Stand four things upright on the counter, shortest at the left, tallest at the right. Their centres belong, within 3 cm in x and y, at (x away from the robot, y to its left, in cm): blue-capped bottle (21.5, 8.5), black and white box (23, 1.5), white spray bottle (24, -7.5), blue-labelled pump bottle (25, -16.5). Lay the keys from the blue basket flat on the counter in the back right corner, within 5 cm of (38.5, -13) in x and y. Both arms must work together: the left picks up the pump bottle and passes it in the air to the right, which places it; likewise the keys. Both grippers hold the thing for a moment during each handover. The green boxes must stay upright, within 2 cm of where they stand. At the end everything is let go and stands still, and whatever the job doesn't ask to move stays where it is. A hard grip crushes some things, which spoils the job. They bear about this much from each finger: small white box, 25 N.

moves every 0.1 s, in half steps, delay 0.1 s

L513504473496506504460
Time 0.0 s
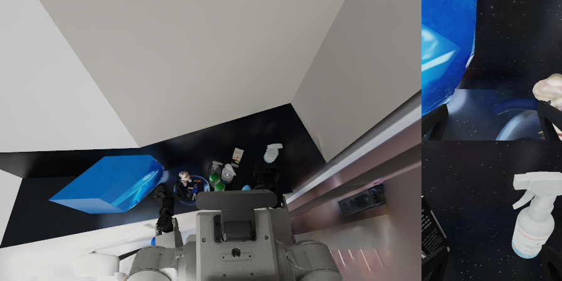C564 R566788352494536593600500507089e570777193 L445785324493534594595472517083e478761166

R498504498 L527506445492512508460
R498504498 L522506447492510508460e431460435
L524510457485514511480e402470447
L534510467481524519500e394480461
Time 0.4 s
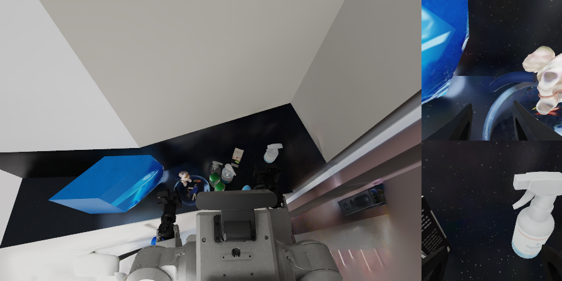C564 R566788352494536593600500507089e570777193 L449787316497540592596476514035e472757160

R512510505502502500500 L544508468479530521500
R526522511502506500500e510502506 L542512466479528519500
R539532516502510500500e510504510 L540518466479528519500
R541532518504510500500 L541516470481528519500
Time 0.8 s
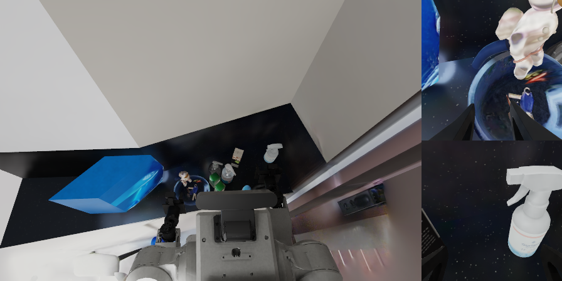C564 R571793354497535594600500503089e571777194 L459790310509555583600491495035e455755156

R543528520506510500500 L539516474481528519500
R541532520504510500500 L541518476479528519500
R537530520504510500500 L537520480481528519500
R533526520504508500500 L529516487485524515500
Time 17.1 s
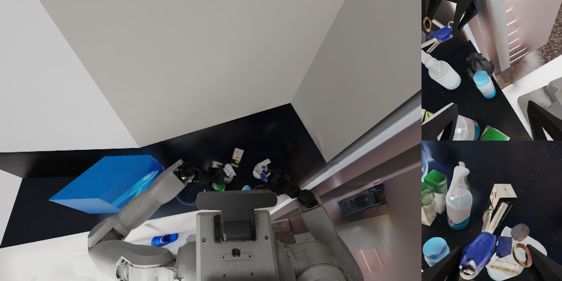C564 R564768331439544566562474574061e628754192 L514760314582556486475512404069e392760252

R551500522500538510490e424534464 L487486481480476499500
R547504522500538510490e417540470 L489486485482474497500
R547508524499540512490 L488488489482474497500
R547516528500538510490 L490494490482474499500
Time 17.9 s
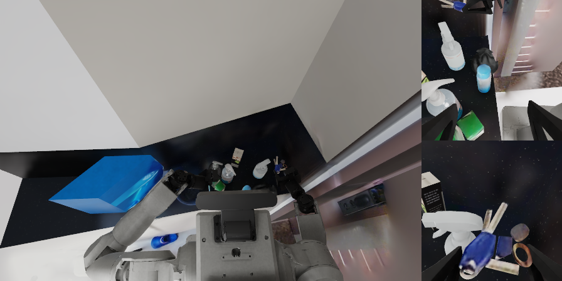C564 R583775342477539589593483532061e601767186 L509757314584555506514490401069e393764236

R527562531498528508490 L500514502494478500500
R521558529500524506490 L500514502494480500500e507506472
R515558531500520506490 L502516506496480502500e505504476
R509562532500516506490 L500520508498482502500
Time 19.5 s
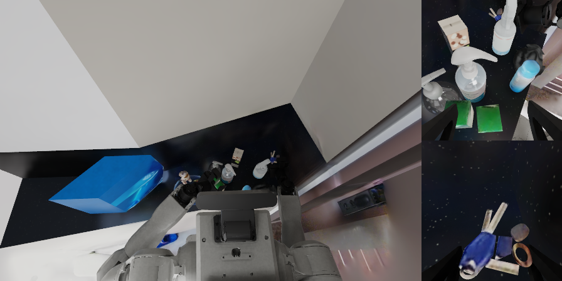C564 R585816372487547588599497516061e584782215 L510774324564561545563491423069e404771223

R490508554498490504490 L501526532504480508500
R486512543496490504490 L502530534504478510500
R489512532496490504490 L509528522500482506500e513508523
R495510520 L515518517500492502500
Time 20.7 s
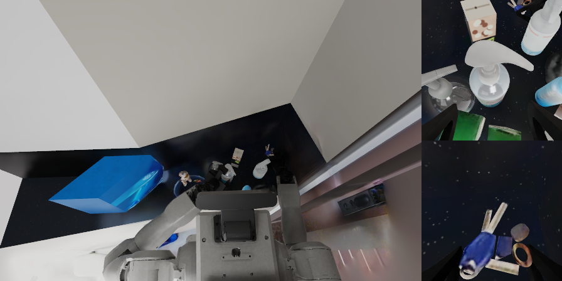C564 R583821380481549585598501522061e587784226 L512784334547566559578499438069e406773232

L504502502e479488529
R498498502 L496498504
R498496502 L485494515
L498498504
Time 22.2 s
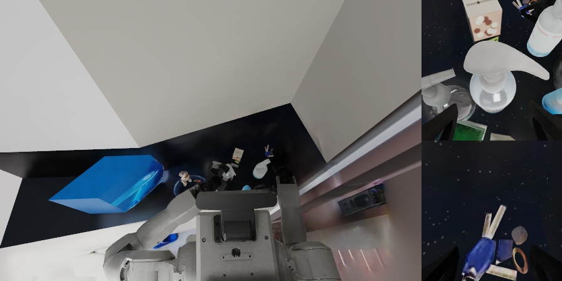C564 R583817380480547586597500522048e588783223 L518792338548566558578498438069e406772240

R510444458504500496483 L515514529
R519464437504502490500 L501508528
R500500500500500500500 L500500500
R500500500500500500500 L500500500
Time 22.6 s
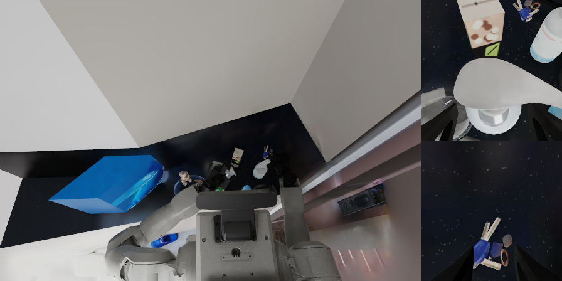C564 R585811373482546587598497522039e589782220 L518793342547566559579499438069e407772245

R499488514
R500480500
R502504494
R502510494
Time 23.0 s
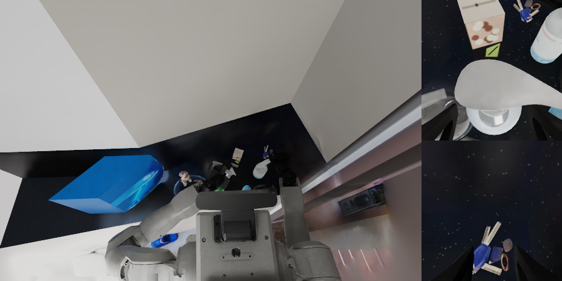C564 R584808376481544588597497523039e589782220 L518793342547566559579499438069e407772245

R502506496
hold
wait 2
R505488472502500498500 L504504504
R508474446506500494500 L508508506
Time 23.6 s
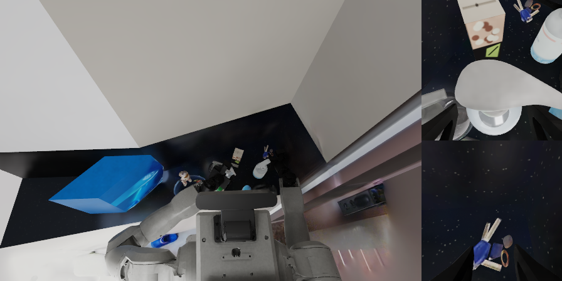C564 R584809375481544588597497522039e589782217 L518793342547565559579499438069e407772245

R509472436506498494500 L510510506498502500500e493490530
R505474434506498494500 L510504504e484486535
R505468434508496494500 L502496510
R505462434510496494500 L491498512
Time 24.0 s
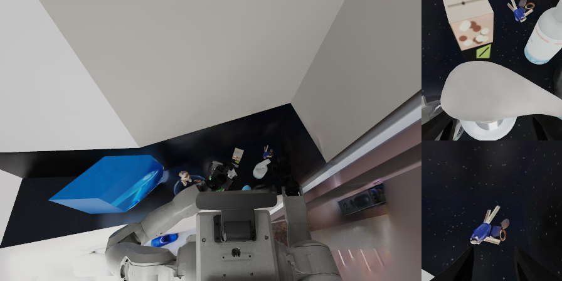C564 R586802361482540590597492523039e591777203 L520794343548566558578498437070e406771249

R503468430508494494500 L498500504502500502460
R497468428508492494500 L500500502500500502460e483484525
R495466430508492494500 L498502500500500500460e479480529
R487466431508488496500 L496500502500500502460
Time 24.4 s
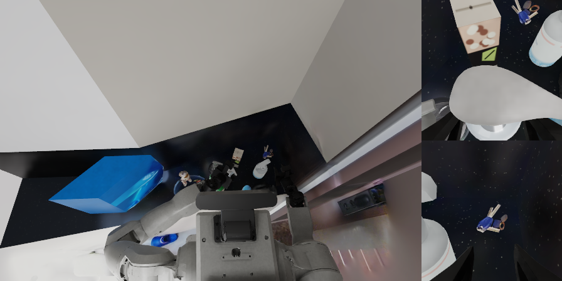C564 R587796349480536591596488526039e594772191 L521794343548565558577499437056e405770251

R477464433508482498500 L494502504502498502460
R475464437508480498500 L500504496500498500460e485484521
R464466446508476498500 L504502494498500498460e481480529
R450468452506470500500 L502504494496504500460
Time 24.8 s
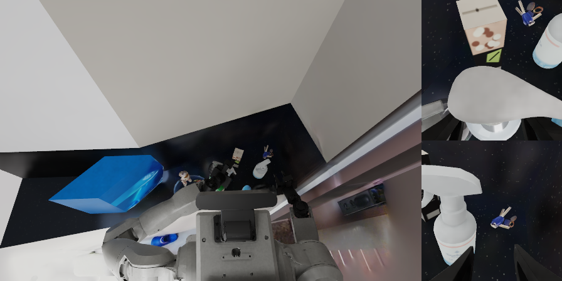C564 R582789338469532590592485537039e598765181 L521793343548565559578499438054e403768254

R459476468504476502500 L494502504
R453476476504474502500e516488493 L498490502
R439476475506468504500e516492501 L498478498e485482525
R455480484506478504500 L498480498e481478529
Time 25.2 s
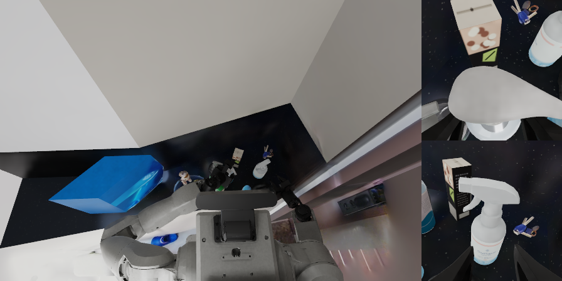C564 R571785331449528581582486556039e603761178 L520793342547566558578499438054e400766257

R453480488504478502540 L505472488502506498490
R439480485504470504540 L507466482504508496490
R448482490504474504536 L509470480504508494460
R450480496504476502517 L509466474504510494462e471472517
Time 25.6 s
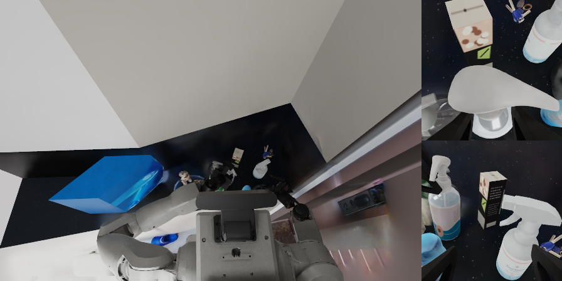C564 R561783328436527572572487568085e607761181 L521790338551566556575498434028e396762259

R440480495504472504507e515514533 L510460464506514492472e461464518
R444482495504476504500e509514528 L507456474506512492472
R450482502506478504500 L500440492510512492472
R444484497504476504500 L498436498512512493490
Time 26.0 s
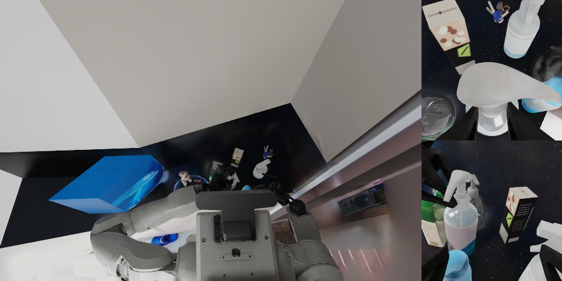C564 R552780327426524563562487577088e610762186 L521787332557564552569497428028e392758260

R444486497502474504500 L504430492512514491490
R458486506504484502500 L502446498510508492490
R468492509504488500500 L504462502506506492490
R470494507502490502500 L506468502506506494490e485476521
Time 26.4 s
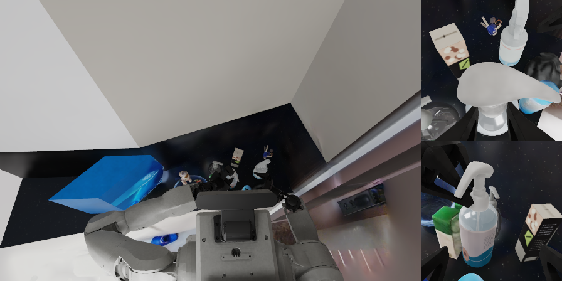C564 R541779326417521552550488586088e612765192 L521778331563559550563498422028e388754262

R476496505502492500500 L506468504506504494490e487476523
R482496507502494500500 L506464508506504494490
R484498503 L504468508504502494490
R484498503500494500500 L506472504504502494490
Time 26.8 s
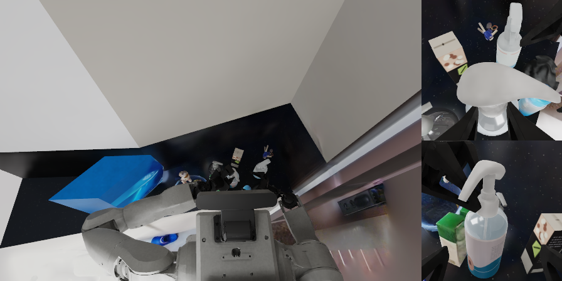C564 R538778326415521549547488587088e612766195 L522776331565558549561499421028e386752264

R484498503 L506472500504502494490
R484498505502494500500 L506472500504504494490
R490498504 L506474502504502496490
R496498504 L504478506
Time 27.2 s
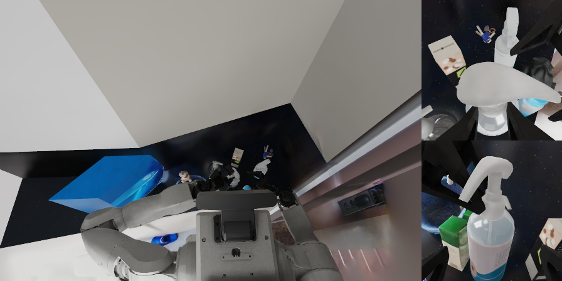C564 R535778327414521546545488589088e612767197 L522774331567557548560498420028e386751264

L504482504e495488514
L504482502e493488512
L504480506
L502480506
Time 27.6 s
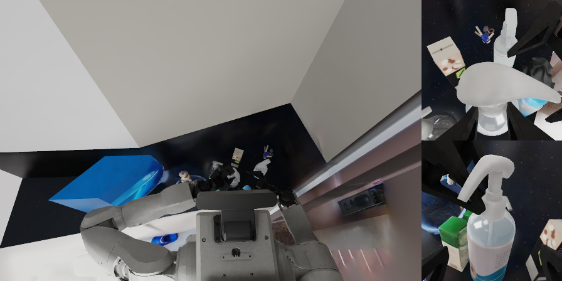C564 R535778327414521546545488589088e612767197 L523773331567556549559498420028e385750265

L502486502
L502492500
hold
hold
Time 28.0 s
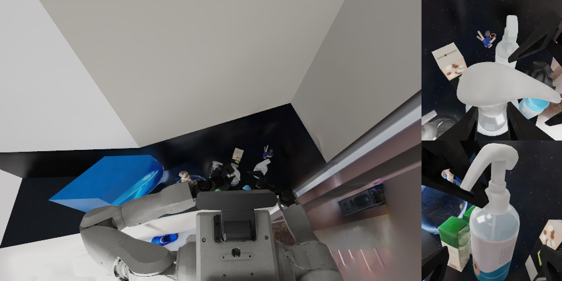C564 R535778327414521546545488589088e612767197 L523772331567555549560499420028e385749266

hold
hold
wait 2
R508492502 L508514508496500504490
R516484503 L517526517492498508490
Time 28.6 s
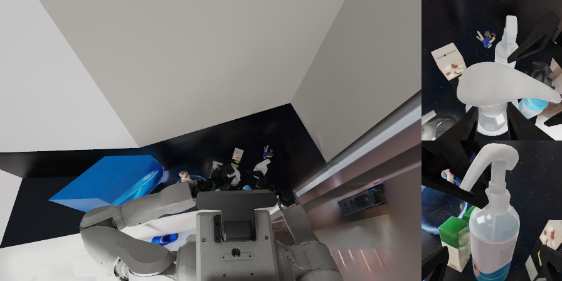C564 R535778327414521546544488589088e613767198 L523772331567556549560499420028e387750267

R524476505502500498500 L529544529492496508490
R528472505 L540548534492494506490
R524474505502498498500 L539550530494494504490
R520480503 L535544526e535516526
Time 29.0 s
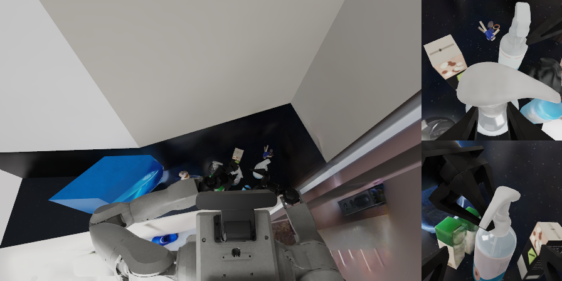C564 R540773329414521546544485589088e616766199 L529782338562562548563497423028e394755271

R516484503500498498500 L527534519500498500490e523506523
R516482503 L515526521
R518482505500500498500 L511520519
R516482505 L509520512502498500490
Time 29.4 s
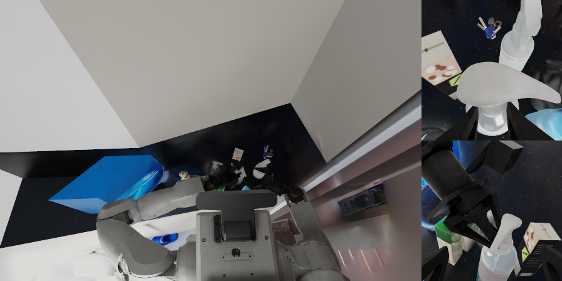C564 R544770330414522546543483589088e618765200 L532787341561562550564498423028e398757274

R510488502 L508518506
R508490500500500500500 L506514502
R510490500 L504514500
R510488502502500500500 L502516498
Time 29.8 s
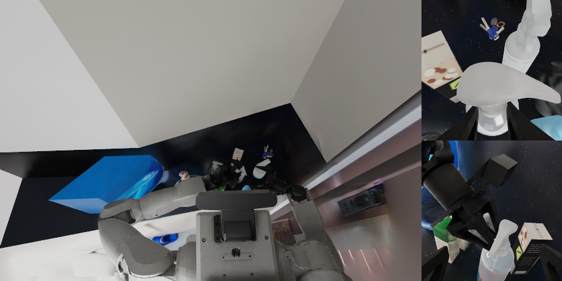C564 R546768330414522546543483589088e619764200 L532789342561561550565498424028e399757274

R510488502 L502516498e500496506
R508490502 L504514498e500496506
R506492500 L500510500
R502496498 L498504504
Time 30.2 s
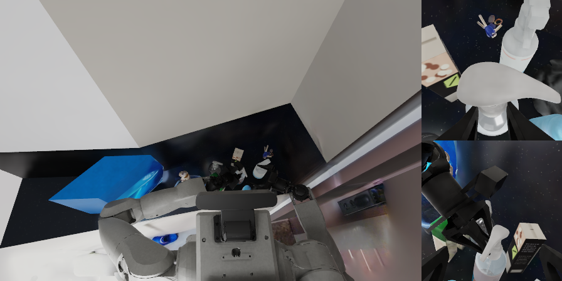C564 R547767331414522546543482589088e620764201 L533791341562561550564498423028e399757275

L498504504
L498504504
L498504504
L498504504
hold
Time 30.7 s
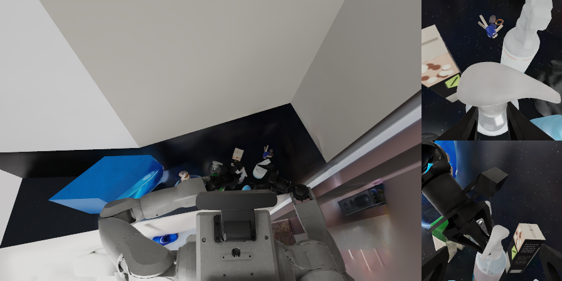C564 R547766331414521546543482589088e620764201 L533791341561561550564498424028e399757275

hold
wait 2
L500502498498500500540
L500502498498500500540
L500502498500500500540
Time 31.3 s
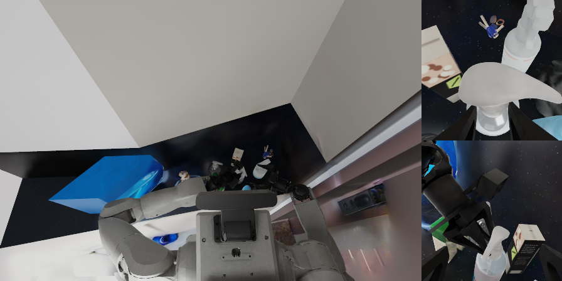C564 R547766331414521546543482589088e620764201 L533791342561561550565498424059e399757275

L502502496500500500531
L500502498498500500516
L500500498498500500508
hold
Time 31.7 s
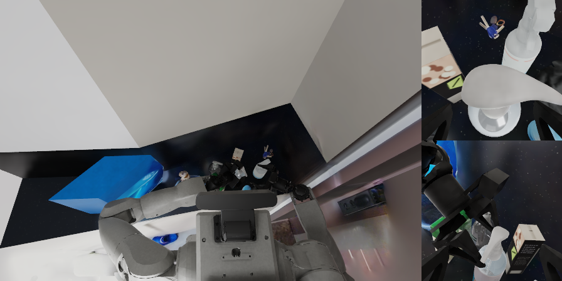C564 R547766331414521546543482589088e620764201 L533791342561561550565497424081e399757275

hold
hold
L508514504
L514530509500502504500
L515532513
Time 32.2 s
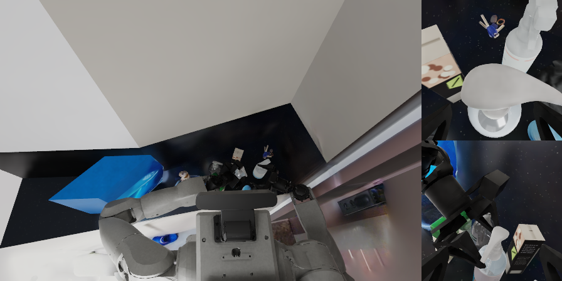C564 R547766331414521546543482589088e620764201 L534793343561562550565498424081e400757275

L516526509500502502500
L510512508
L506506510
L504500506502502500460
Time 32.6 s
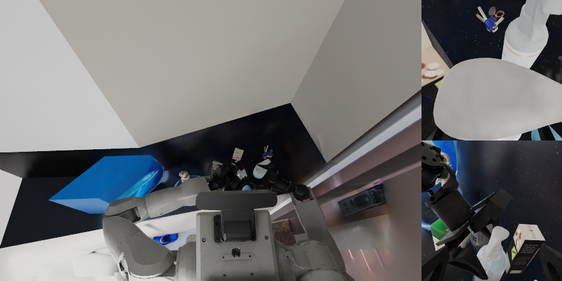C564 R547766331414521546543482589088e620764201 L536797343560563549564498423081e402759276

L502498504502502500460
L500498504500500500460
L500498504500500500460
L500498502500500500460
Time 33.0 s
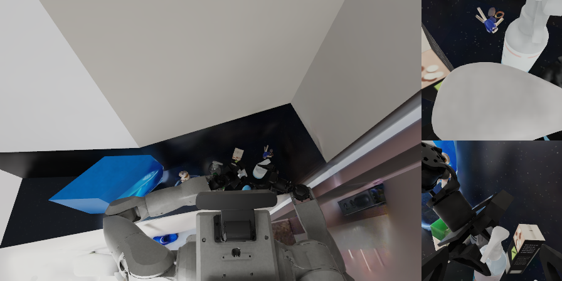C564 R547766331414521546543482589088e620764201 L536798343561563549563499423065e402758277

L500498502500500500460
L498474502
L498452500
L498416492
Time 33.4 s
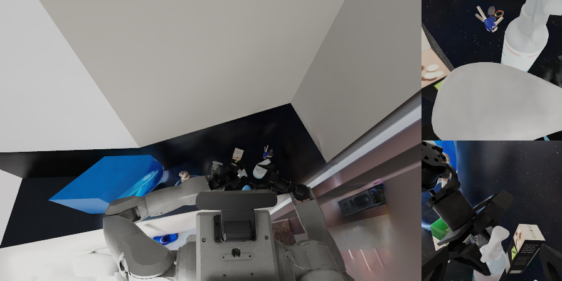C564 R547766331414521546543482589088e620764201 L536794343560565547563498422065e402758277

L497390488502498498490
L495376480506498494490
L497374472511498488490
L497388470517500479490
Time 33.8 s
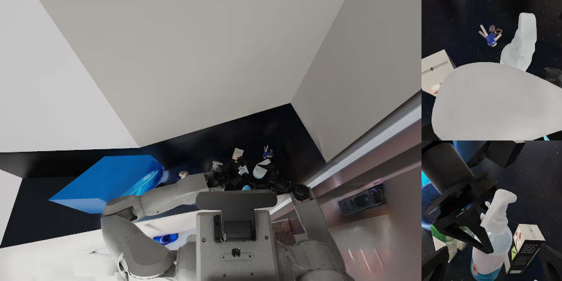C564 R547766331414521546543482589088e620764201 L535771340562559552564499424065e399755277

L497400474523500471490e461480482
L495446486517498481490e471484487
L492484492506498494490
L500498496
